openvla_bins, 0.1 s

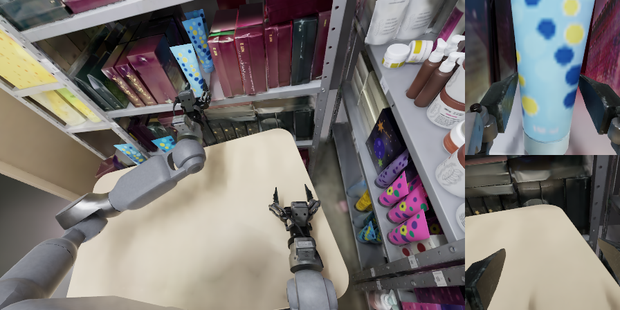R 186 102 664, 5 -67 74, 97 -14 -20, 88. L -127 -257 742, -1 -89 45, 97 -11 -20, 57. Camera 728, -23 -53 -82

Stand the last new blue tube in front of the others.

128 128 128 128 128 128 255 129 120 133 128 128 128 45
